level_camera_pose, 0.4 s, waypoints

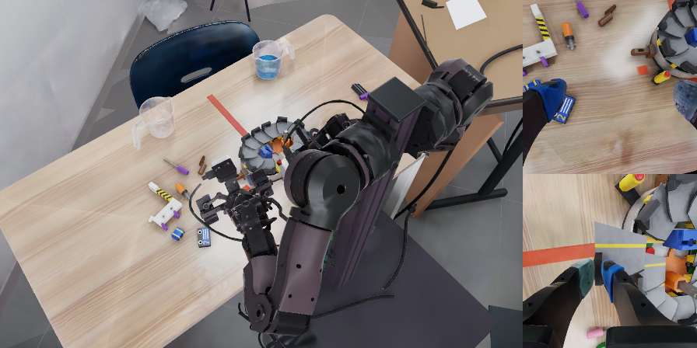R 90 1019 644, -42 91 2, -51 -26 82, 6. L -77 948 558, -28 66 69, 89 -10 45, 92. Camera 1105, 0 85 53, 100 0 0
R522755411458591502449474582006 L481737390472566569589490545092

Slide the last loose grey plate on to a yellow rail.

R523757407475597495449491586000 L474737386498576565580463547093
